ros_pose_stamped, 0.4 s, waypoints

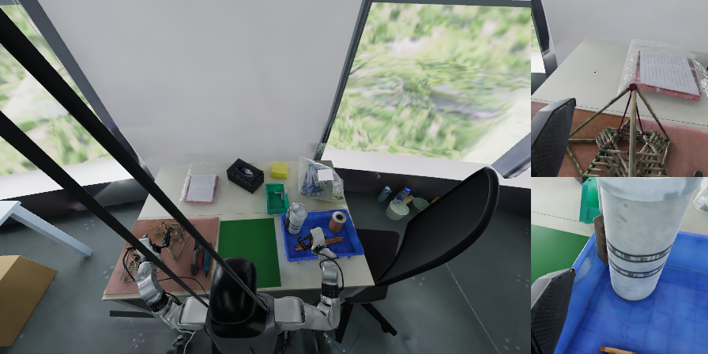R 326 -258 140, 87 36 -34, 37 -93 -1, 82. L 283 379 219, 98 16 -12, 17 -98 7, 81. Camera -96 -67 1002, 66 -1 -75, -1 -100 0
right_pose: {position: {x: 0.3264, y: -0.2584, z: 0.1399}, orientation: {x: -0.805, y: -0.152, z: -0.562, w: 0.115}}
right_gripper: {position: 0.0818}
left_pose: {position: {x: 0.2828, y: 0.3792, z: 0.2191}, orientation: {x: -0.743, y: -0.086, z: -0.664, w: 0.033}}
left_gripper: {position: 0.0809}

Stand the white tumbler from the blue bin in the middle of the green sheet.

right_pose: {position: {x: 0.3411, y: -0.2527, z: 0.1320}, orientation: {x: -0.807, y: -0.151, z: -0.559, w: 0.113}}
left_pose: {position: {x: 0.2816, y: 0.3787, z: 0.2203}, orientation: {x: -0.742, y: -0.086, z: -0.664, w: 0.031}}
left_gripper: {position: 0.0818}
